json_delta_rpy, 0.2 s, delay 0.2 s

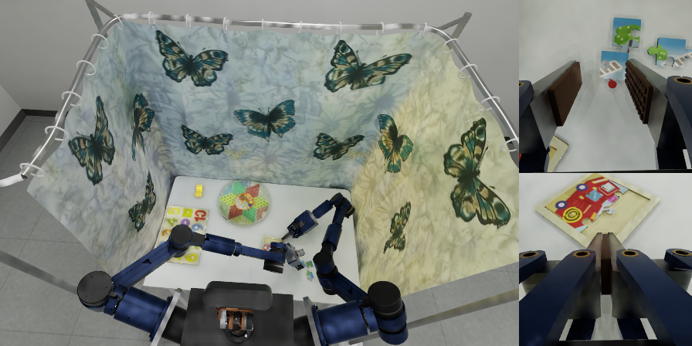R 409 -164 22, -38 67 -64, 87 49 0, 0. L 296 -229 40, 15 -36 -92, -91 -41 1, 38. Camera -146 -44 1390, 57 2 -82, 6 -100 2

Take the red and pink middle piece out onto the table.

{"left": {"position": {"x": 12.4, "y": 25.4, "z": -4.2}, "rotation": {"roll": 2.1, "pitch": 0.8, "yaw": 10.1}, "grip": 0.51}}
